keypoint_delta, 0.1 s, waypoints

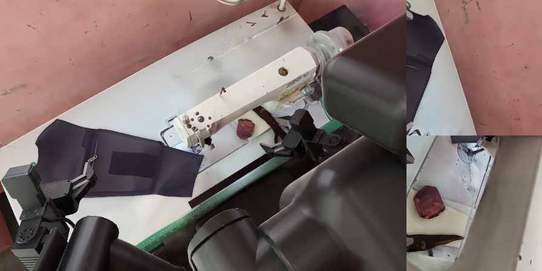R 197 839 266, -63 64 43, 56 0 83, 86. L -316 665 131, -17 57 80, 98 2 19, 107. Camera 939, 0 96 29, 100 0 0

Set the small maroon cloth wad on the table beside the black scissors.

R483529502494484521496483508
